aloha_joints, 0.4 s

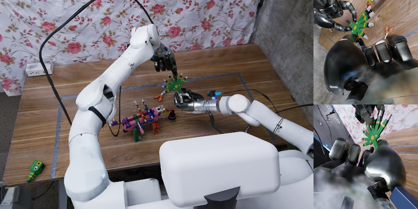R joints -45 -65 -30 -118 -159 2 -32, 560 -98 194, 96 26 -8, 27 -89 36, 22, tips 2 -155 237, 3 -185 238, 9 -149 145, 31 -152 139, 49 -153 126. L joints -19 10 66 -61 8 30 -64, 605 -88 246, -57 -31 -76, 81 -2 -59, 5, tips -28 163 220, -28 177 218, -17 158 128, 3 162 122, 21 171 111. Camera -174 120 1060, 61 -9 -78, -15 -99 0
[-0.336, 0.169, 1.154, -1.060, 0.140, 0.530, -1.121, 0.05, -0.028, 0.163, 0.220, -0.028, 0.177, 0.218, -0.017, 0.158, 0.128, 0.003, 0.162, 0.122, 0.021, 0.171, 0.111, -0.793, -1.139, -0.528, -2.057, -2.780, 0.041, -0.561, 0.23, 0.002, -0.155, 0.237, 0.003, -0.185, 0.238, 0.009, -0.149, 0.145, 0.031, -0.152, 0.139, 0.049, -0.153, 0.126]

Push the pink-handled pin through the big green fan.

[-0.336, 0.169, 1.154, -1.060, 0.140, 0.530, -1.121, 0.00, -0.028, 0.163, 0.220, -0.028, 0.178, 0.218, -0.017, 0.158, 0.128, 0.003, 0.162, 0.122, 0.021, 0.171, 0.111, -0.806, -1.151, -0.522, -2.070, -2.776, 0.041, -0.550, 0.27, 0.002, -0.155, 0.237, 0.003, -0.185, 0.238, 0.009, -0.149, 0.145, 0.031, -0.152, 0.139, 0.049, -0.153, 0.126]
